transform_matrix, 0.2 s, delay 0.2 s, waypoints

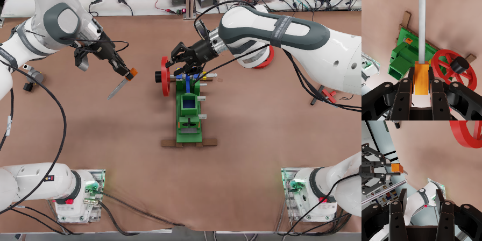R 391 75 353, -17 83 -53, -21 -56 -80, 45. L 389 240 330, -23 -44 -87, 83 38 -41, 21. Camera -47 30 1042, 33 2 -94, -1 -100 -3
right matrix: 0.962 -0.210 -0.172 0.391 0.027 -0.558 0.829 0.075 -0.271 -0.803 -0.531 0.353; gripper: 0.045
left matrix: -0.512 0.827 -0.230 0.389 0.812 0.379 -0.444 0.240 -0.280 -0.414 -0.866 0.330; gripper: 0.021

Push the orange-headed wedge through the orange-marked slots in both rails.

right matrix: 0.959 -0.220 -0.179 0.391 0.024 -0.566 0.824 0.076 -0.282 -0.794 -0.538 0.353; gripper: 0.044
left matrix: -0.562 0.772 -0.298 0.381 0.798 0.411 -0.441 0.180 -0.218 -0.486 -0.847 0.342; gripper: 0.000
